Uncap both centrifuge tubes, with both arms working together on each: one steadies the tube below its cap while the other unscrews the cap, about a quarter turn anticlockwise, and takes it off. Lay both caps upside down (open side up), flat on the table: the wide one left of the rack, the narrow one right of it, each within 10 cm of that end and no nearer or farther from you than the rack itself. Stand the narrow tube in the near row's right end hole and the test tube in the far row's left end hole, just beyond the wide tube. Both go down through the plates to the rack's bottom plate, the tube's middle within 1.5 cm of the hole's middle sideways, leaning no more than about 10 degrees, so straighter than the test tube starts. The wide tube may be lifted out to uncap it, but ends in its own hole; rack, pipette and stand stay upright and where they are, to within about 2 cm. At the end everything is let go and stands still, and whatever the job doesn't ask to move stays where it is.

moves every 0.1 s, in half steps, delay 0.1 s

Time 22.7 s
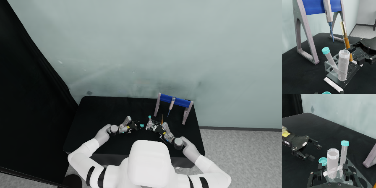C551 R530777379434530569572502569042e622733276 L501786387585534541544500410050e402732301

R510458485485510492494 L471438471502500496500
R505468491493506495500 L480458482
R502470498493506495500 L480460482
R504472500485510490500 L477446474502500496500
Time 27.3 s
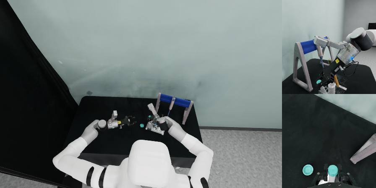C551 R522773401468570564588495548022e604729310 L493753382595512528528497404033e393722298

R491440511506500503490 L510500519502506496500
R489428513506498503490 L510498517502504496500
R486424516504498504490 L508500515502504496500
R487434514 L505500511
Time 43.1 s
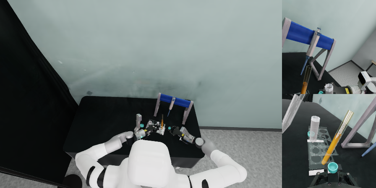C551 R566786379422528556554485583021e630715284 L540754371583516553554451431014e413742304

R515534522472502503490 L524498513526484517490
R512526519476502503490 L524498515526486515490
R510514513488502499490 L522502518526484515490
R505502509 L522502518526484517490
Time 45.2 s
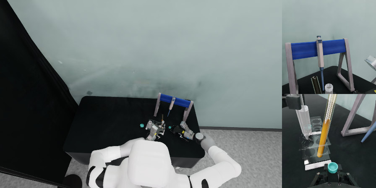C551 R568792383423536552556499583021e627717289 L550762379561507579579500439014e432749308

R502528498 L504532498
R502530496 L502538498
R502530496 L500540498
R502524496 L500540500
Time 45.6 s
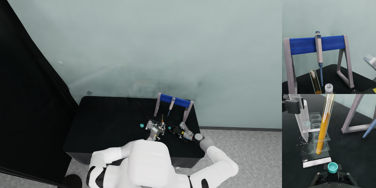C551 R569797384423536552556499583021e625720291 L550769379561506579579500439014e434751307

R502518496 L500536500
R502514496 L500530500
R502510496 L500520500
R502508496 L500514500
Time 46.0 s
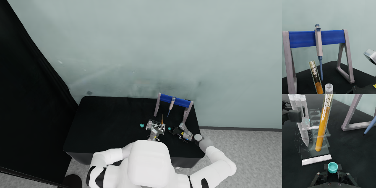C551 R569799384423536552556499583021e624721291 L550774379561507579579500439014e435752306

R502508496 L500514500
R502510496 L500516500
R502510496 L500514500
R502510496 L500514498
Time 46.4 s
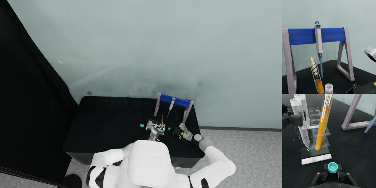C551 R569800384423536552556499583021e623722292 L550777379561507579579500439014e436752305

R502510496 L500514498
R502508496 L500508500
R502506496
R502504496
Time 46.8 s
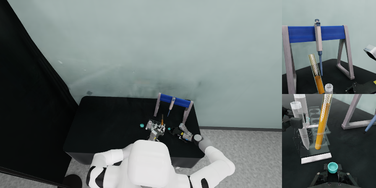C551 R569801384423536552556499583021e623723292 L550779379561507579579500439014e436752305

R500504496
R500504496
R502504498
R500502498
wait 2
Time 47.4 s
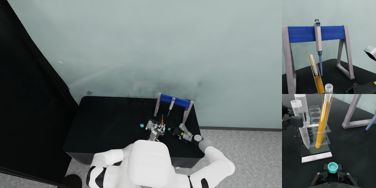C551 R569801383423536552556500583021e623723292 L550779379561507579579500439014e436752305

hold
hold
R502500500500500500518 L500500500500500500520
R502500500500500500518 L500500500500500500520
R500500500500500500515 L500500500500500500516
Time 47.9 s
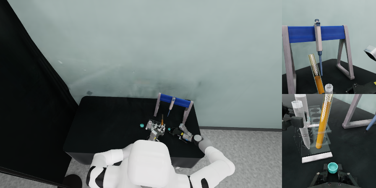C551 R569802383423536552556500583036e623723292 L550779379561507579579500439031e436752305

hold
hold
hold
hold
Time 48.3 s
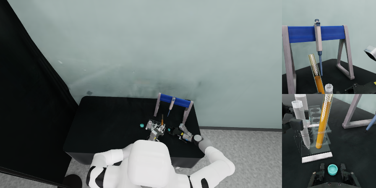C551 R569801383423536552556500583038e624721291 L550778378561507579579500439033e434752304

R506486497 L490496487
R509472495 L481492474
R510448497498502502500 L460488466498504502500
R506432499 L444486464494508505500
R504448502500502502500 L455490477496504502500
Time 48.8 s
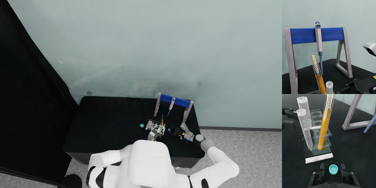C551 R570794381423537552556502583038e627718288 L543776373563509577577500437033e428750303

R497450506496502502500 L452490489496508504500
R489442507492502503500 L439486495493512509500
R487430512494504503500 L426482504493510511500
R485432512494504503500 L428478506493512509500
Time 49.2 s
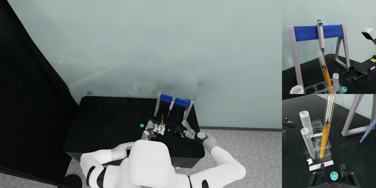C551 R569784382423538551558507581038e630712285 L532774371568516572573500431033e414743302

R483432512494504503500 L426480508491514511500
R481430514494504503500 L423480513493514513500
R487450510 L449482510497510508500
R487452510496502502500 L447486510495508509500
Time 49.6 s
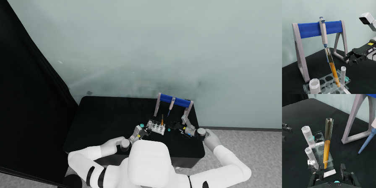C551 R566773383424540551560512579038e633707283 L519771373573525564566501425033e401731301

R487452510492504503500 L444486506493512509500
R485444512496502502500 L439484513497510508500
R489454509496502502500 L453486511497508506500
R495470509 L471492507496504504500
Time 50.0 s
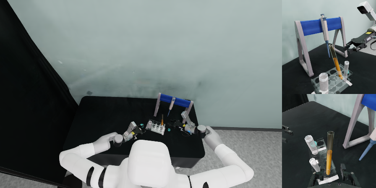C551 R564765384424542550561518577038e634704282 L509769374576532556559500419033e394722299

R495476507 L477492507498502504500
R494476505498502500500 L478494500498504504500
R495476507 L476492505498504504500
R495478507500502502500 L480494504
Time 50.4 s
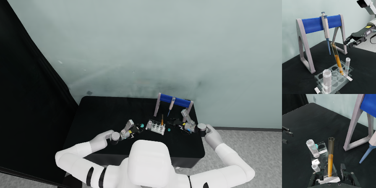C551 R563762385425542550562519576038e634703281 L505769374577535553557500418033e391719298

R494482505 L482494504500502502500
R496482504498500500500 L484496502498504502500
R496482504 L482494504
R494480505 L483496506498502504500
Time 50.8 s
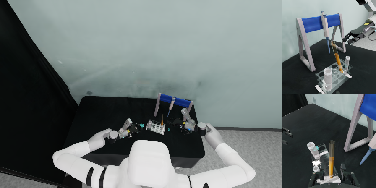C551 R562759385425543550562520576038e634703281 L502768374578537551555499416033e390716298

R496488502 L488498503
R498492504 L494496505
R500494504 L496500502
R500494504
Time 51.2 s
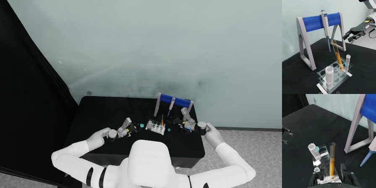C551 R562758385425542550562520576038e634702281 L501768374578538550554500416033e389715297

R498494502
R500494502
R500496502
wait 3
R485508510
R472518519
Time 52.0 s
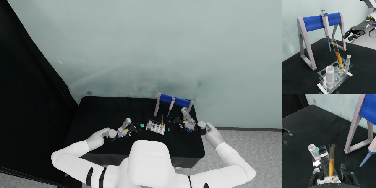C551 R561758386425542551562520576038e633703283 L501768374578538550554500416033e389715297

R461526525
R459534525
R460534521
R466532518
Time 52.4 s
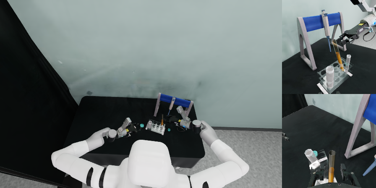C551 R553762392425542551562520576038e631707289 L501768374578538550554500416033e389715297

R475524513
R481520510
R487516506
R490512503
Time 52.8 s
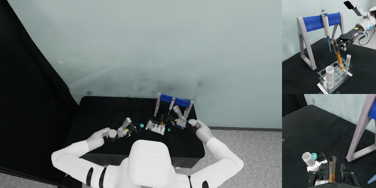C551 R549765394425542551562520576038e628709293 L501768374578538550554500416033e389715297

R496510500498500500463
R500508498500500500463
R500506498500500500475
R500506498498500500484
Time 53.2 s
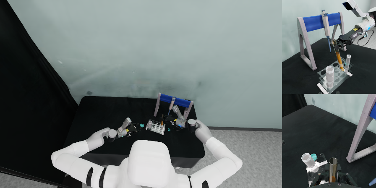C551 R549766395424542551562520576018e628710293 L501768374578538550554500416033e389715297

R500506496498500498484
R500506496500500498484
R499496494504500500490
R501488494508500501490
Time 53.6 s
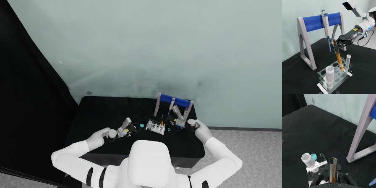C551 R549766395425541551562519576018e628710292 L501768374578538550554500416033e389715297

R505470487517500504490
R504456485525500505490
R506442479527500505490
R505432473529500505490
